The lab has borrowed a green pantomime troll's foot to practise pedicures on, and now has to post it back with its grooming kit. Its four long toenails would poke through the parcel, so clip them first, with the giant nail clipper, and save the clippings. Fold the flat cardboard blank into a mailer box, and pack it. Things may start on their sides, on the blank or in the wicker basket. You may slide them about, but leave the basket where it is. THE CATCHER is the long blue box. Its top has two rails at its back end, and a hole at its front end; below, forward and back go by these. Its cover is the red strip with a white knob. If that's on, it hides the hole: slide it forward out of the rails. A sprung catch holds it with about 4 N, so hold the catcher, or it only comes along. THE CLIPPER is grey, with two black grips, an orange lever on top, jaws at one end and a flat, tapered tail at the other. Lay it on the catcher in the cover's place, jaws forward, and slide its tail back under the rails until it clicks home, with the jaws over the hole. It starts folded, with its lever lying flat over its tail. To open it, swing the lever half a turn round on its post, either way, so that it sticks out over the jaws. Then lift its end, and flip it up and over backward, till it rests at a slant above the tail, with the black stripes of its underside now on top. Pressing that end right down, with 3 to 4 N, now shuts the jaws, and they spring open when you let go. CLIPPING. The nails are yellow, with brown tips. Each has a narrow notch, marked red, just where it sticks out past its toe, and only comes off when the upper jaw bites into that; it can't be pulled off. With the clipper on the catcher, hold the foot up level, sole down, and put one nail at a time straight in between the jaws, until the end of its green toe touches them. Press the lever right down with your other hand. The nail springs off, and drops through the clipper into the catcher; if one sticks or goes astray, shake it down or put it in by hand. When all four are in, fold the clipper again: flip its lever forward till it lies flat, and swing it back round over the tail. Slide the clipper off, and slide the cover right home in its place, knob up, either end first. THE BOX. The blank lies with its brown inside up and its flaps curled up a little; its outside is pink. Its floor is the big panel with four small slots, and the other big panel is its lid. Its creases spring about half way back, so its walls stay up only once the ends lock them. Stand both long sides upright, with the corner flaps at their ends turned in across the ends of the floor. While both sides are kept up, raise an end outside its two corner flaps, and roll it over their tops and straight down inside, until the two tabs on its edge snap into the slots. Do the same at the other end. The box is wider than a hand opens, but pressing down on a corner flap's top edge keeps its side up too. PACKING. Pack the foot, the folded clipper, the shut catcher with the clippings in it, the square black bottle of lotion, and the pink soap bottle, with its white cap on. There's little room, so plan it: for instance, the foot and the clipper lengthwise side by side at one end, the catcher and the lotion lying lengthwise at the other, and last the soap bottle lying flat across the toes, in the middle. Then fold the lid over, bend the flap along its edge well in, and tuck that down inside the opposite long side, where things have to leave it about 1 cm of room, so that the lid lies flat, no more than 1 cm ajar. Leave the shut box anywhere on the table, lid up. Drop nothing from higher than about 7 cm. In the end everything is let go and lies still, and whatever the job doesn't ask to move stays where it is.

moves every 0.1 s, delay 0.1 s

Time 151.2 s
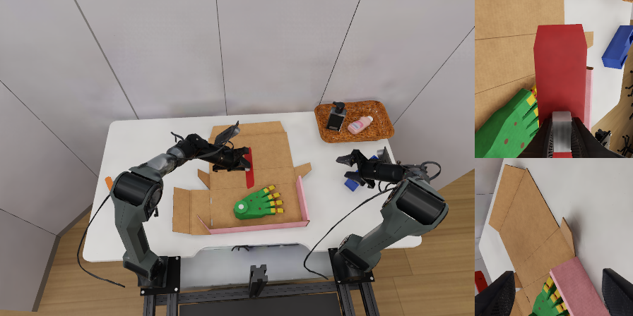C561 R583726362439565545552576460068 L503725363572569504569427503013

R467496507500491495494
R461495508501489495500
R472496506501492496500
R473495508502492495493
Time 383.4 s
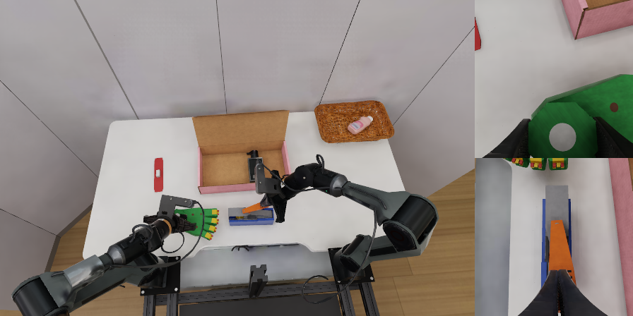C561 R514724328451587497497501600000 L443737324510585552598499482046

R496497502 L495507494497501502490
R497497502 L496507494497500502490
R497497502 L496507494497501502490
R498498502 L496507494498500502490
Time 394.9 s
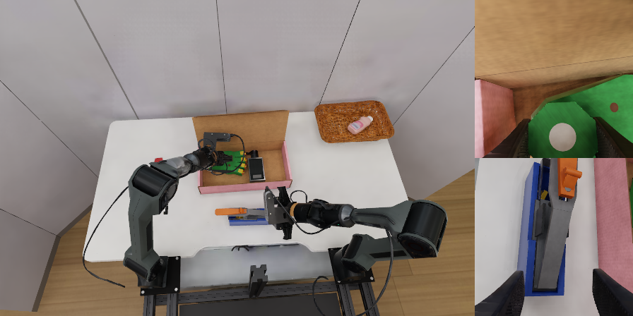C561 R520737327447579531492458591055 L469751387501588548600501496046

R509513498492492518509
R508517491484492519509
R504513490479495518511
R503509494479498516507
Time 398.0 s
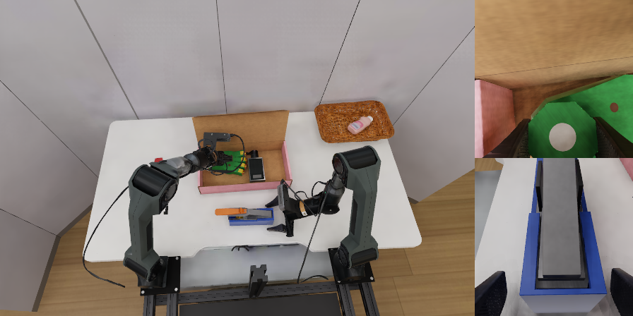C561 R520758328418557498498501600081 L469751387501588548600501496046

R499498502
hold
hold
hold
R500499501500500500460 L500500500500499500514
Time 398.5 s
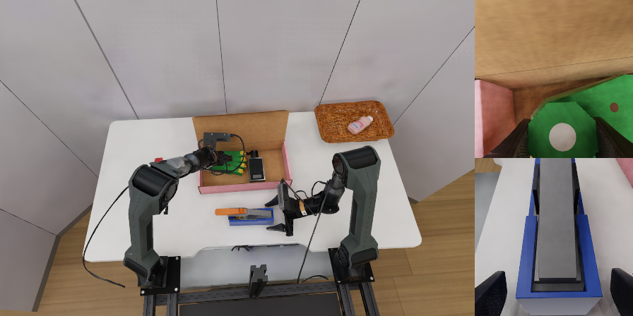C561 R519758328418557498498500600081 L469751387501588548600501496046

R500499501500500500460 L499500500500499500509
R500499501500500500460 L499500500500499500506
R500499500500500500460 L500498502
R500499500500500500460 L501498501
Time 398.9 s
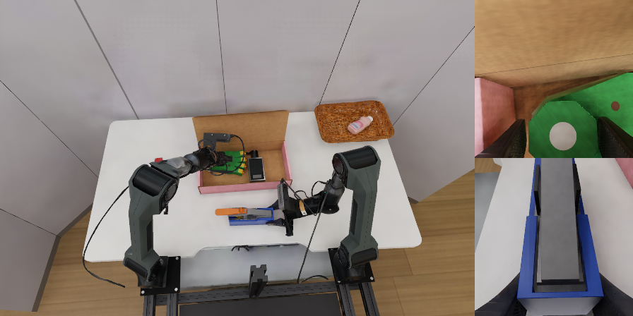C561 R519758328418557498498500600045 L469752387500588548600502496054

R500500500500500500460 L501498501
R500499500500500500460 L501498501
L501498502
L500498502
L501489499
L501480497
L501471493501502499500
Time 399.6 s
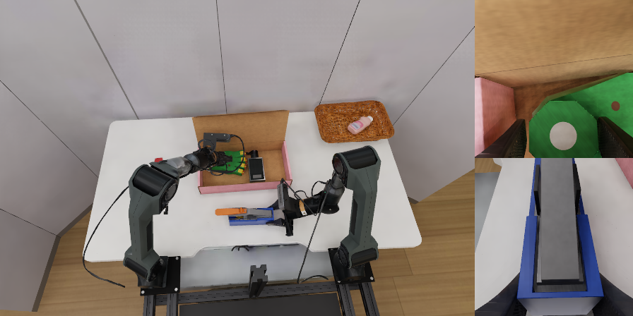C561 R519758328418557498498500600045 L468751386500588547600502496054

L505464491501504498500
L509467486501511498500
L511473482501517498500
L513481480501521499505
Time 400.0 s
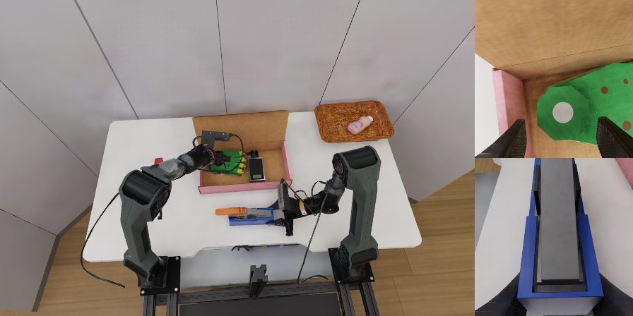C561 R519758328418557498498500600045 L468743382502589546599504489054

L514485481501523498505
L515485483502524497505
L515485484502525497500
L514484485503524497500
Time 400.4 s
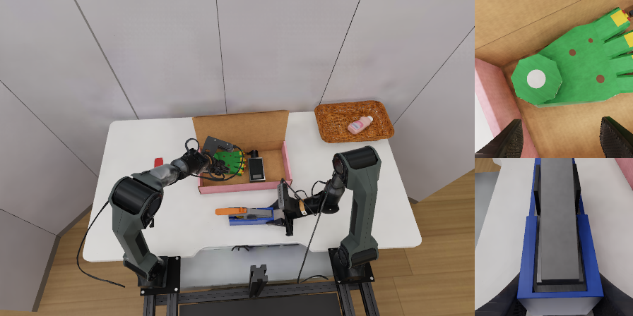C561 R519758328418557499498500600045 L471742373512591540593504463060

L514484485503524497500
L514485485503524497506
L513485485502524497506
L512486483501524497505
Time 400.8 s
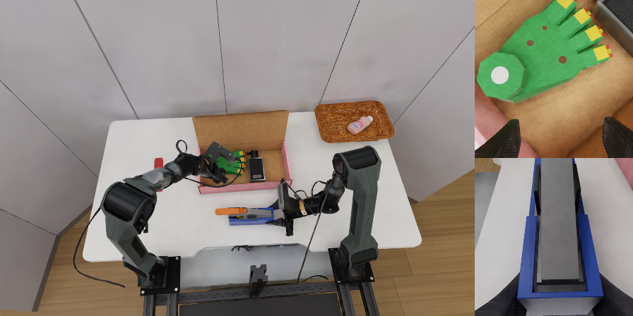C561 R519758328418557499498500600045 L474740367524591534578503438065

L511487482501523498500
L511487481501523498500
L511487481501523498500
L511487481501524498505
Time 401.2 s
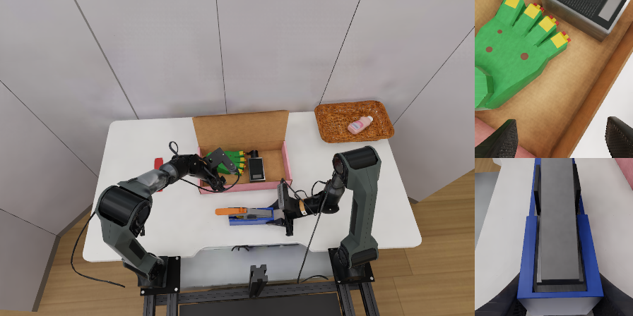C561 R519758328418557499498500600045 L477738360533591524558501418068

L510487481501524498505
L510487481500523498505
L511487481500523498500
L511488481500523498500
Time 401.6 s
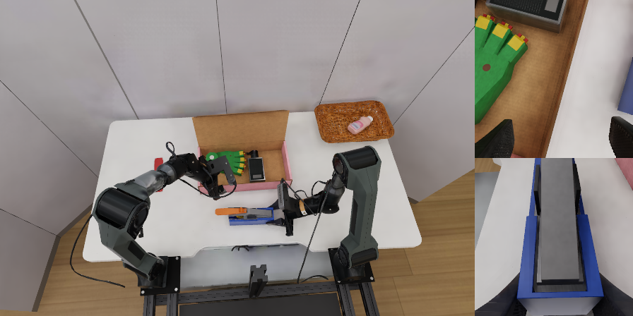C561 R519758328418557499498500600045 L479737352538592513532500405074

L512488483501523498500
L511493487502519497505
L512497490502516497505
L510507495502510497500
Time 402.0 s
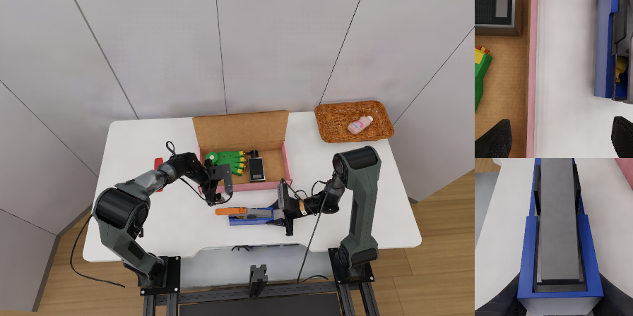C561 R519758328418557499498500600045 L480737346539592502509499400078

L508517497501505498500
L505514486501501499508
L503507476502499500508
L508499469502498500513
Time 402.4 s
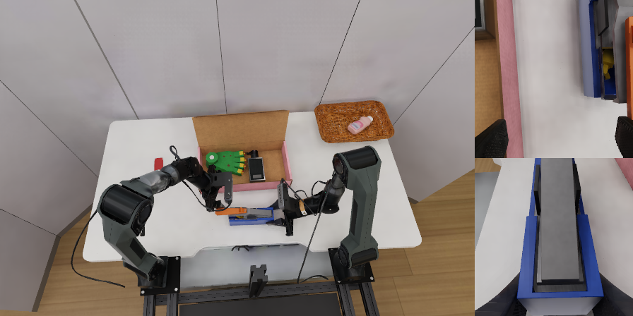C561 R519758328418557498498500600045 L480742341539592498500498400085

L513494467502498500510
L522493470502497500507
L527493473502497500500
L534493478503498501500
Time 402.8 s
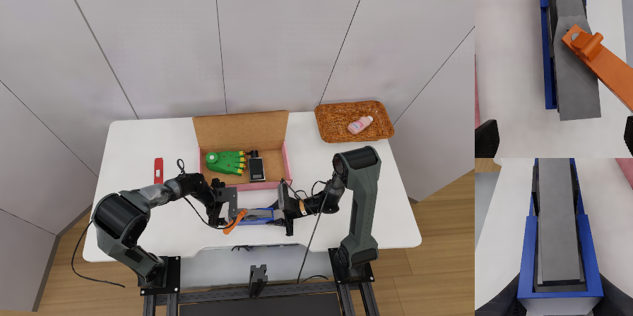C561 R519758328418557498498500600045 L484743329536593497500497400098

L538493483503498500500
L543493491503497500500
L547493499503497500500
L549493507502497500500
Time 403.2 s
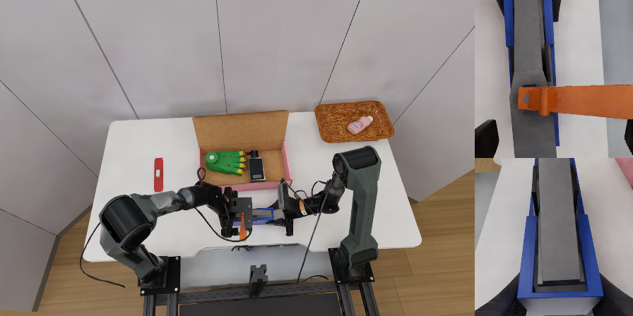C561 R519758328418557498498500600045 L495743322532595498500498400098

L548493512502498500500
L546494516501498500480
L544494518501499501480
L536494520501499501468
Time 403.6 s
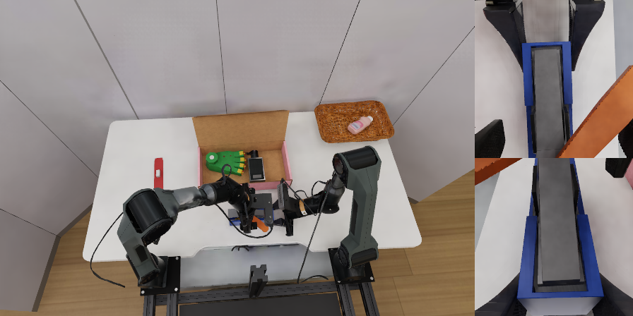C561 R519758328418557498498500600045 L509743326529596500501499400084

L529494520501499501476
L519494513501499500489
L511494507
L500493501
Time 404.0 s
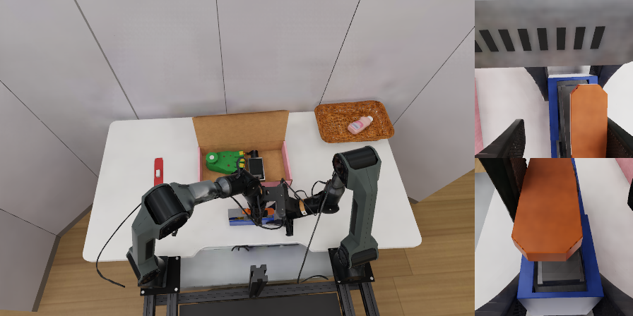C561 R519758328418557498498500600045 L515744331526597500501499400056

L493492498500499499500
L485493495501499500500
L484492495
L489492498
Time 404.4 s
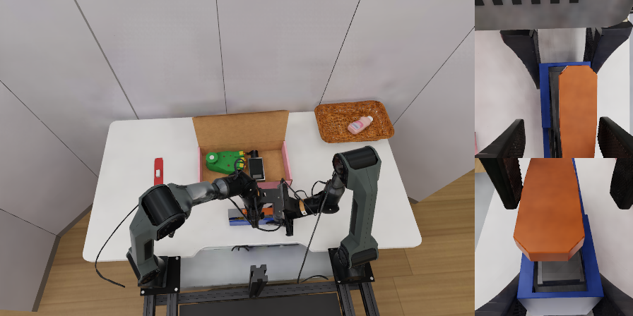C561 R519758328418557498498500600045 L511744329523597498501498400056

L495496501502499498500
L499500502502499497500
L500501502502499497500
L502499503502499497500
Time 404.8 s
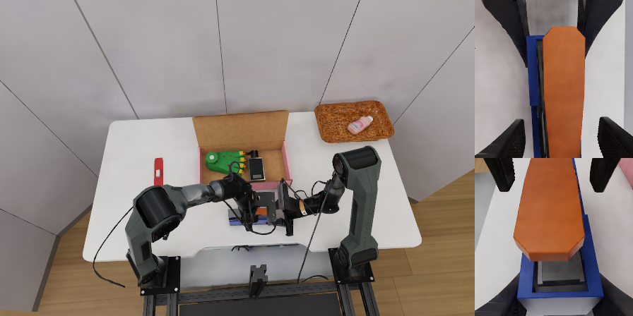C561 R519758328418557498498500600045 L506746327521598498501497400056

L504498504502499496500
L505499504502499496500
L504501503502499496500
L505501502502499496500
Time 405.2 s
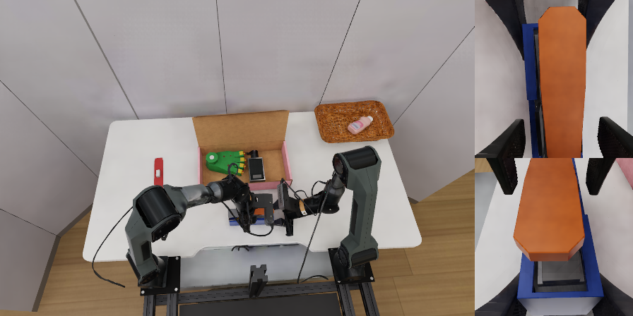C561 R519758328418557498498500600045 L505748327520598498501498400056

L505501502501499496500
L506498503501498496500
L507497503501498497500
L508496503501498497500
